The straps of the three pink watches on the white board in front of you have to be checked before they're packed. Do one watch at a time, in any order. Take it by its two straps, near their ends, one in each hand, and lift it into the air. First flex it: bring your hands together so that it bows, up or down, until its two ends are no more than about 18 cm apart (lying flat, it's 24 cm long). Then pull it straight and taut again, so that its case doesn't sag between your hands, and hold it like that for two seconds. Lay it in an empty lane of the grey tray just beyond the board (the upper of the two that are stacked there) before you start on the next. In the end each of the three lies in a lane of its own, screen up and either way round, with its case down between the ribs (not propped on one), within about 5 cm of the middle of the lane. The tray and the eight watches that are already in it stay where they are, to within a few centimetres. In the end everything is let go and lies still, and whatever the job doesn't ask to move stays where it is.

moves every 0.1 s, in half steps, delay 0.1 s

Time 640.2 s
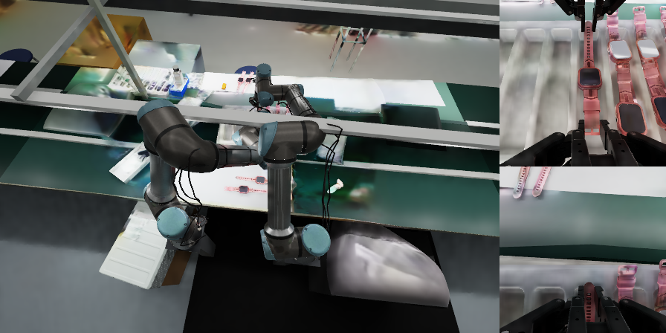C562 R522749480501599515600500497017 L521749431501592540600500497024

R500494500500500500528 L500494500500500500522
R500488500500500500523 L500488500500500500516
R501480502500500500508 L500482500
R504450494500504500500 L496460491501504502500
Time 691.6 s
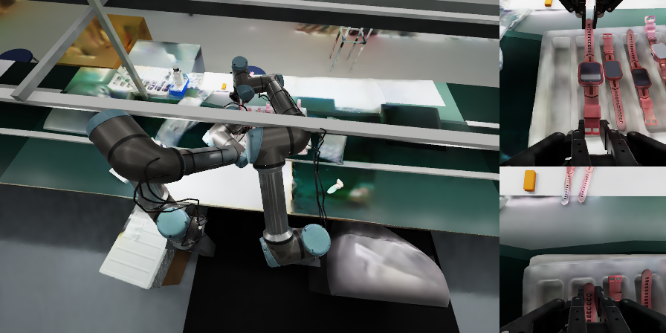C562 R494740479501599515600500492017 L490740427503592540600500493024

R490520516500492500490 L505520522500492500490
R489520514500492500490 L505520520500494500490
R491518513500492500490 L504518518500494500490
R492514510 L504514514
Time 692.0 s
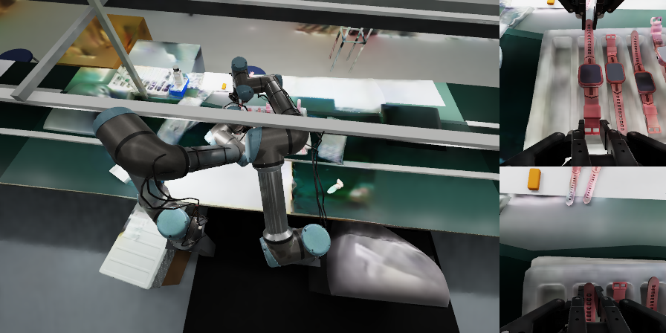C562 R493742481500599515600500496017 L490742430502592540600500496024

R494516505 L502514510
R496516502 L501516506
R497516499 L502516504
R497516499 L501518502
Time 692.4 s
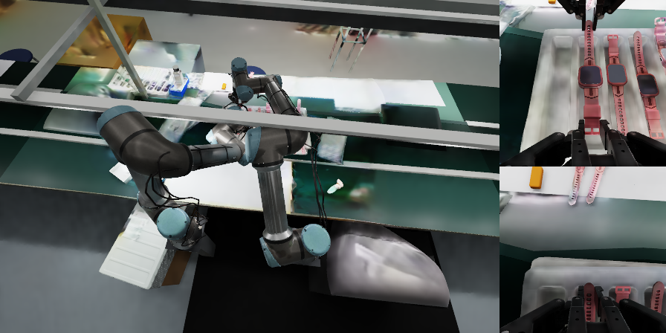C562 R492744482500599514600500498017 L491744431501592540600499498024

R497518499 L501516502
R498518496 L500516500
R498516496 L499516498
R498516496 L499514498
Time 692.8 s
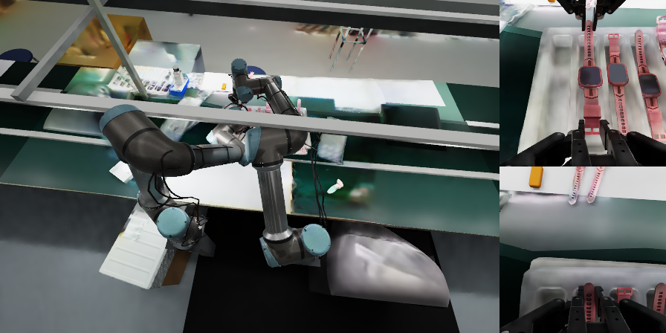C562 R492745482500599515600500498017 L491745432501592540600499498024

R498514496 L499514498
R498514496 L499512498
R498514496 L499512498
R497514497 L499512498
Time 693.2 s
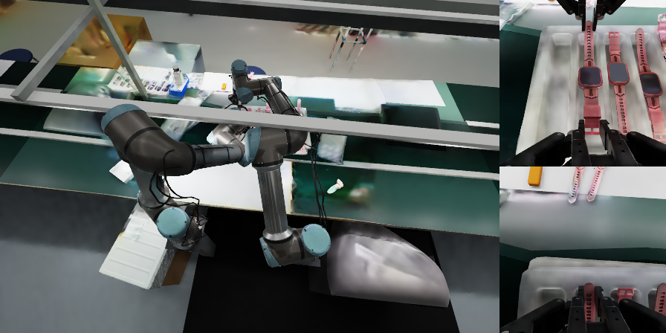C562 R492746482500599515600500498017 L491746432501592540600499498024

R497512499 L499512498
R497512499 L499512498
R499512498 L499512498
R498512496 L499512498
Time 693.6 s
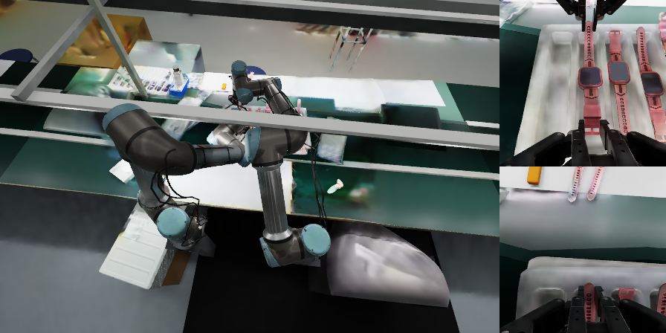C562 R492748482500599515600500498017 L491747432501592540600499498024

R498512496 L499512498
R498512496 L499512498
R498510496 L499510498
R498508496 L499508498
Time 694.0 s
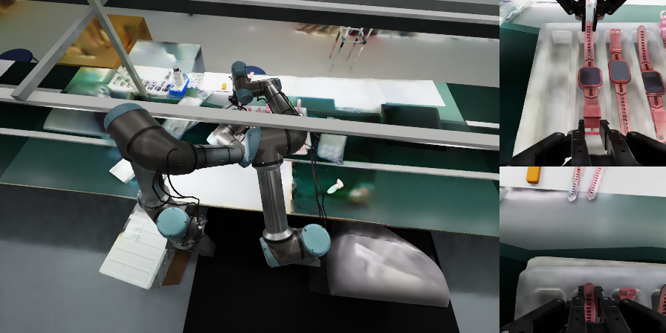C562 R492748482500599515600500498017 L491748432501592540600499498024

R498508496 L499506498
R499506498 L499504498
R499504498
hold
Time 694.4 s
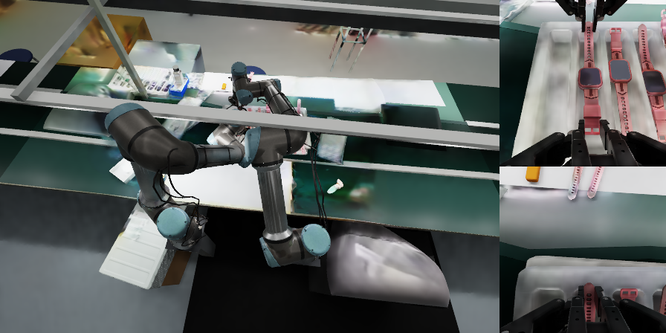C562 R492749482500599515600500498017 L491749432501592540600499498024

hold
hold
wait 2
R501498502500500500528 L500500500500500500522
R501498502500500500528 L500498500500500500522
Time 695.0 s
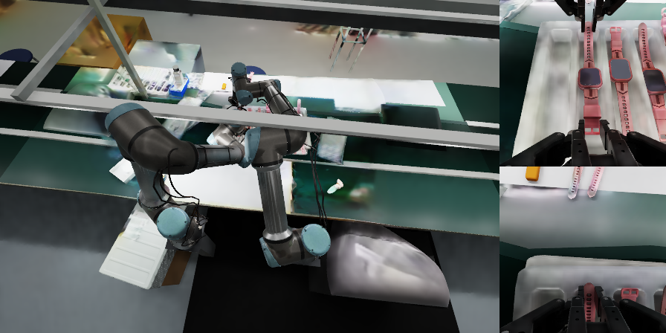C562 R492750481500599515600500498017 L491749432501592540600500498024

R501496502500500500528 L500498500500500500522
R500496500500500500528 L500496500500500500522
R500488500500500500523 L500490500500500500516
R500482500500500500508 L500482500
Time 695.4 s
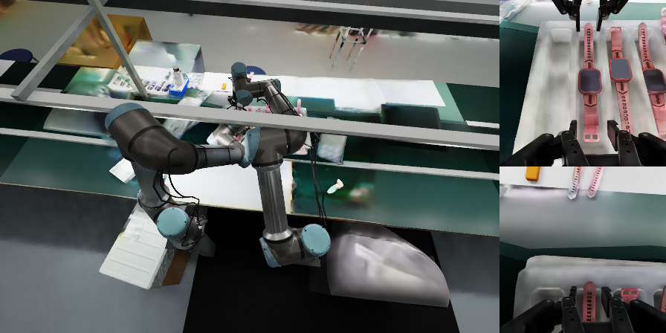C562 R492749481500599514600500498041 L490749431501592540600500498046

R499458498 L500460496
R499434494 L502442490
R500410480 L500424471
R499394468 L500412456
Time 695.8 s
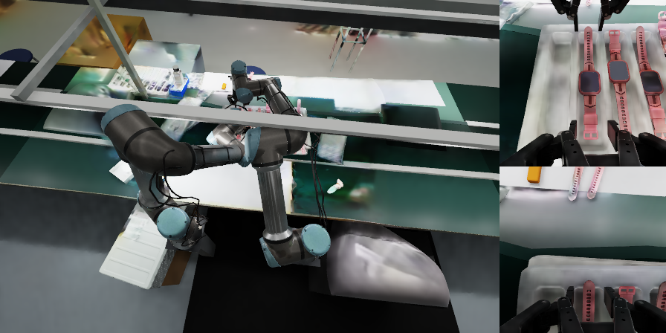C562 R492746481500599514600500498045 L491746431501592539600500497046

R499396454 L499414444
R499404445 L499420435
R498426448 L497440440
R500444456 L497456451
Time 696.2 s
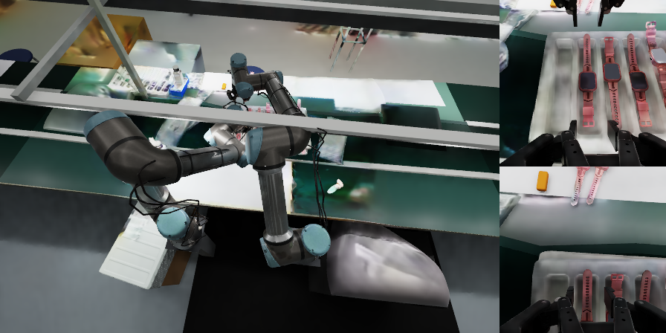C562 R492734477500599514600500498045 L491735425501592540600500497046

R499464470 L498472466
R500478480 L497484479
R500488489 L498492490
R499494494 L498496495
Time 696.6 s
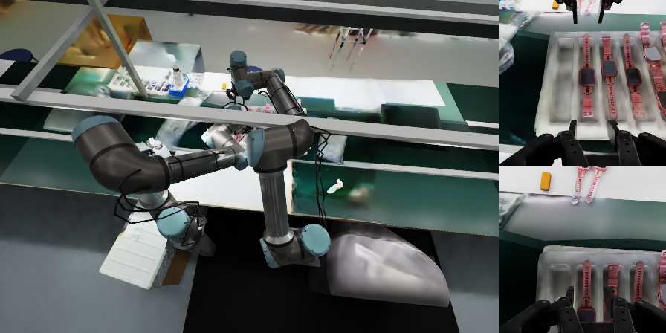C562 R492729473500599514600500498045 L491731420501592540600500497046

R498496496
hold
hold
hold
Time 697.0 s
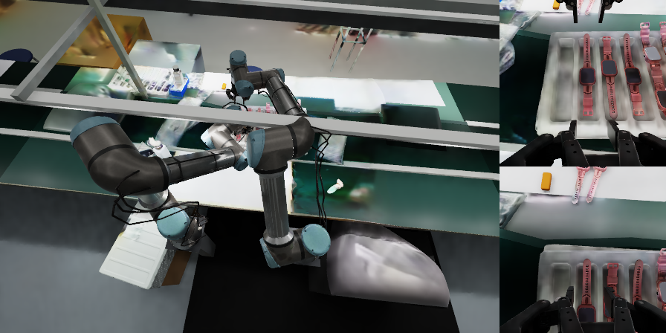C562 R492728472500599514600500498045 L490731420501592540600500498046

hold
hold
hold
hold
